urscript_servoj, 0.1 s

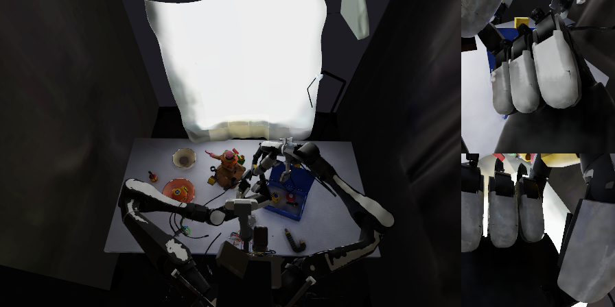R joints 11 -56 57 -2 -47 -7, 386 -53 271, -35 88 -32, -84 -15 52, 28, tips 33 101 75, 35 47 79, 22 77 10, 38 76 -3, 52 74 -17. L joints 34 -71 28 133 33 66, 366 -54 273, 99 4 -17, -1 -96 -27, 33, tips 32 -98 74, 33 -38 77, 21 -71 12, 36 -70 -1, 51 -70 -13. Camera -127 9 1200, 53 3 -85, 4 -100 -2
servoj([0.1957, -0.9775, 0.9918, -0.0427, -0.8197, -0.1253]) # right
rq_move(179) # right
set_thumb([0.033, 0.101, 0.075]) # right
set_index([0.035, 0.047, 0.079]) # right
set_middle([0.022, 0.077, 0.010]) # right
set_ring([0.038, 0.076, -0.003]) # right
set_little([0.052, 0.074, -0.017]) # right
servoj([0.5956, -1.2451, 0.4816, 2.3167, 0.5819, 1.1569]) # left
rq_move(164) # left
set_thumb([0.032, -0.098, 0.074]) # left
set_index([0.033, -0.038, 0.077]) # left
set_middle([0.021, -0.071, 0.012]) # left
set_ring([0.036, -0.070, -0.001]) # left
set_little([0.051, -0.070, -0.013]) # left

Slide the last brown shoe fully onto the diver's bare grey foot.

rq_move(255) # right
servoj([0.5701, -1.2468, 0.3932, 2.2020, 0.6372, 1.2584]) # left
rq_move(148) # left
set_thumb([0.032, -0.097, 0.074]) # left
